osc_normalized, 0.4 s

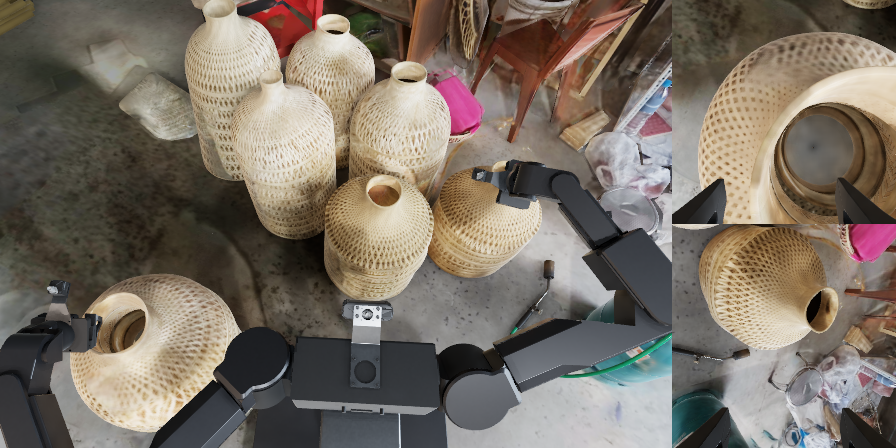R 466 -339 868, 53 -12 -84, 82 -18 55, 55. L 70 590 837, 55 11 -83, 8 -99 -8, 55. Camera -149 46 1683, 51 3 -86, 7 -100 0

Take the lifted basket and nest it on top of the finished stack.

[0.000, 0.000, 0.000, 0.000, 0.000, 0.000, -0.12, -0.144, -0.041, 0.334, -0.002, -0.013, -0.010, -0.11]
